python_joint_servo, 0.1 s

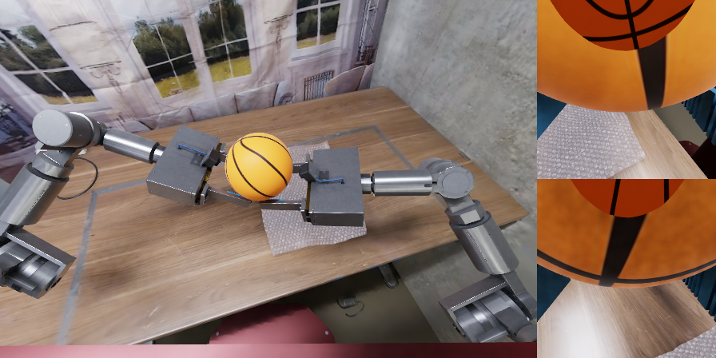R joints 133 -84 58 91 -104 62 -39, 332 -1 252, 17 95 -25, 98 -17 1, 74. L joints -126 -74 126 -103 -93 71 47, 339 44 254, -17 -94 -30, -98 17 2, 74. Torso joints 182. Base. Head 0 52. Camera 60 1 620, 62 1 -78, 0 -100 -1
right.servo_j([2.313, -1.467, 1.020, 1.590, -1.811, 1.083, -0.678])
right.gripper.move(0.074)
left.servo_j([-2.202, -1.289, 2.202, -1.792, -1.625, 1.245, 0.824])
left.gripper.move(0.074)
torso.move(0.182)
base.move(0.000, 0.000, 0.000)
head.move(0.000, 0.899)

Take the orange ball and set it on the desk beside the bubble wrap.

right.servo_j([2.216, -1.503, 1.050, 1.541, -1.741, 1.008, -0.864])
left.servo_j([-2.271, -1.271, 2.239, -1.809, -1.591, 1.273, 0.740])
